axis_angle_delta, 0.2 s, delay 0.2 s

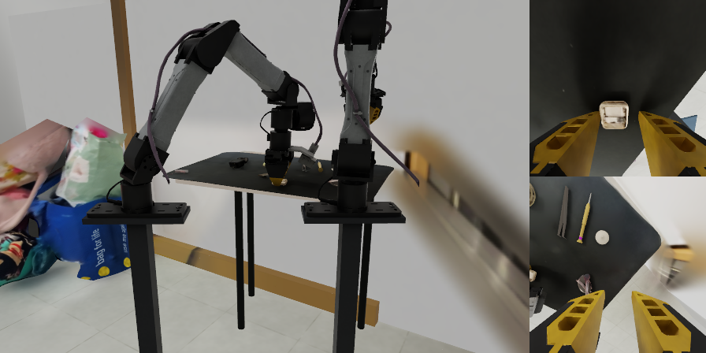R 323 -321 162, 22 -7 -97, 23 -97 12, 34. L 241 -83 15, -2 3 -100, -98 18 2, 48. Camera -806 -43 312, 96 0 -27, 0 -100 0

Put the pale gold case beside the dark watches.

right position: 0.0 0.0 0.0; gripper: 3.4
left position: 0.1 -0.1 0.0; rotation: -0.02 -0.01 1.00 0.5; gripper: 3.8
